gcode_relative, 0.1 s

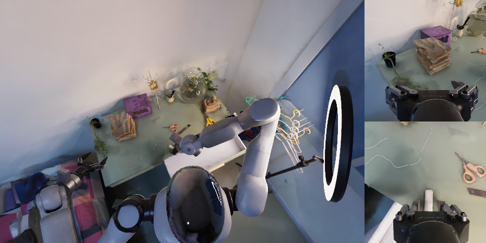R 335 65 118, 28 32 -91, 75 -66 0, 41. L 302 469 232, 77 -30 -56, -36 -93 1, 102. Camera -16 23 1170, 45 -3 -89, -9 -100 -1

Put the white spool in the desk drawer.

T1 G91 G1 X0.7 Y0.9 Z1.2 A0.2 B-0.2 C0.0 S42.2
